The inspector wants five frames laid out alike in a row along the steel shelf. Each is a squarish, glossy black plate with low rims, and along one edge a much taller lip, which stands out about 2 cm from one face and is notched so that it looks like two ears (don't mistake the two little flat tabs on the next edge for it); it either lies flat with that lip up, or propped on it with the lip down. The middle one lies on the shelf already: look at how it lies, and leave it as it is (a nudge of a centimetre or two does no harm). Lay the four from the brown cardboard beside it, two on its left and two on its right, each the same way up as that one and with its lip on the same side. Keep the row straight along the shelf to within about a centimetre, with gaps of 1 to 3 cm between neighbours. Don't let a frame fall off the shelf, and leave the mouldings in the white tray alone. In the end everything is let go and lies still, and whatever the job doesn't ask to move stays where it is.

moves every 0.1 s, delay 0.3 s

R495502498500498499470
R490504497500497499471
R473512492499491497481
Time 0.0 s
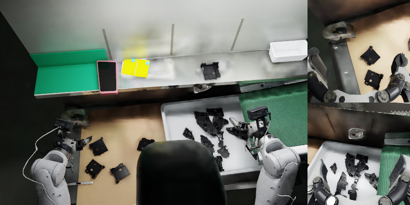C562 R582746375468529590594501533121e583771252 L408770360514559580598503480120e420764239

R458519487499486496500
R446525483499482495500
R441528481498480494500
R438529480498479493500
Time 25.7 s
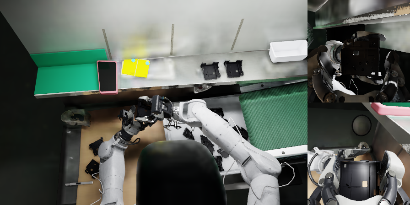C562 R471747377401506510509488599079e588740311 L483755379562444555431428504098e453763270

R501499501 L500501499
R502498501 L499502499
R508493500500500499490 L495507500500500501500
R513488500500501498490 L491513501e481500505
R527482504499506495490 L485519500502502508500e469499509
R537481506497509492490 L486525497503506516500
R549481508495512488490 L482524496504509526500
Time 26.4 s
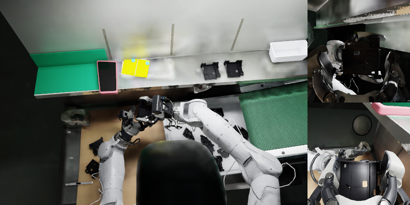C562 R472746377401507510509489599079e590740310 L482756379562444555431428503099e451763271

R554483510494515486490 L481524495505511534500
R557483510494515485490 L478522494506510537500
R557484508493515485490 L479521493507509538500
R558483510493515486490 L479522492508507538500e452487497
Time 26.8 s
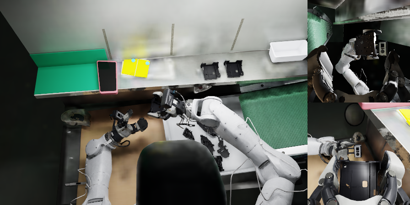C562 R488741380405521524523494597079e602734307 L476766377580462546454411506099e437762274

R558483510492515486490 L478523493510505537500e454486494
R558483511492516487490e514484491 L479526490510506538500
R557481510492515488490e510487493 L480524490510506536500
R556482510493515491490 L480523491511505535500
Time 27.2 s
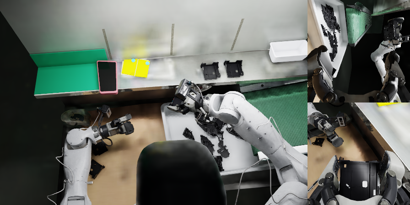C562 R511737385419544539543499590079e615725302 L467776375593507536507400500099e420757275

R557482511495516493490 L480524491511505534500
R558484511495516494490 L480524490511506533500
R559484511495516495490 L479524490510506532500
R559483511496516495490 L480523490511507530500
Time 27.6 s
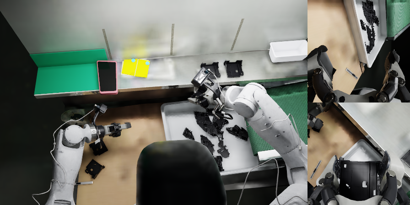C562 R533732390437561548561501579079e619719299 L459786371580550533557419485099e407753271

R559483510496516495490 L480522491511508528500
R558483511496516495490e503492499 L479520492513510523500
R558484512496516495490 L477518493515512518500
R553486517498516497490 L474518493514515514500
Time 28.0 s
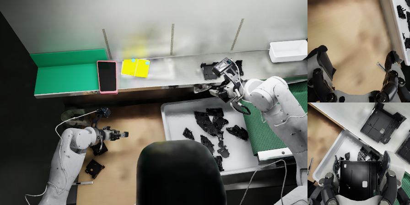C562 R556728394454570555577501563079e623714296 L449796368553576538584456469099e400749267

R549488523500515498490 L474518494512517512500
R545494532503515498490 L472518496510517511500
R541498539506515499490 L471518495509518511500
R535501543507515499490 L471518495506519509500
